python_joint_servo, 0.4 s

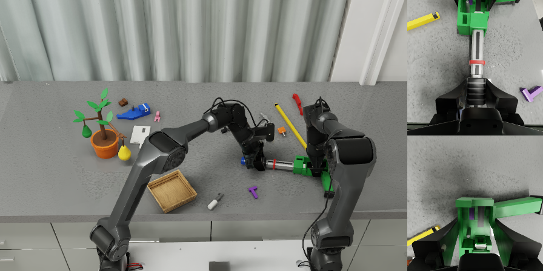R joints 2 90 -58 -10 65 110, 266 -311 31, -1 -17 -99, -98 19 -2, 58. L joints -48 129 -113 -28 64 64, 292 -140 18, -11 -46 -88, -98 18 3, 30. Camera -653 64 1065, 71 -2 -70, -2 -100 0
right.servo_j([0.037, 1.572, -1.012, -0.183, 1.143, 1.924])
right.gripper.move(0.058)
left.servo_j([-0.835, 2.246, -1.968, -0.489, 1.126, 1.117])
left.gripper.move(0.030)

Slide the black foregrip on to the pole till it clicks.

right.servo_j([0.052, 1.570, -1.010, -0.156, 1.139, 1.891])
right.gripper.move(0.018)
left.servo_j([-0.867, 2.233, -1.947, -0.513, 1.058, 1.102])
left.gripper.move(0.000)
